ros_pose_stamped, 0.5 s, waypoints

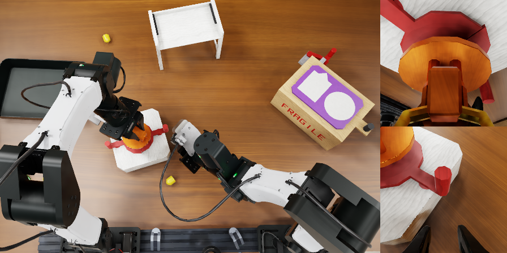R 258 46 58, 55 59 -60, 75 -66 4, 26. L 265 155 106, -19 -35 -92, 88 -47 -1, 25. Camera 29 22 903, 30 0 -95, -1 -100 0
right_pose: {position: {x: 0.2582, y: 0.0459, z: 0.0584}, orientation: {x: -0.811, y: -0.375, z: -0.417, w: 0.169}}
right_gripper: {position: 0.0257}
left_pose: {position: {x: 0.2651, y: 0.1547, z: 0.1061}, orientation: {x: 0.839, y: 0.505, z: -0.177, w: 0.103}}
left_gripper: {position: 0.0246}

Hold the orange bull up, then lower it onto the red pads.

right_pose: {position: {x: 0.2625, y: 0.0527, z: 0.0827}, orientation: {x: -0.797, y: -0.366, z: -0.445, w: 0.181}}
right_gripper: {position: 0.0262}
left_pose: {position: {x: 0.2651, y: 0.1547, z: 0.1063}, orientation: {x: 0.839, y: 0.505, z: -0.177, w: 0.103}}
left_gripper: {position: 0.0123}
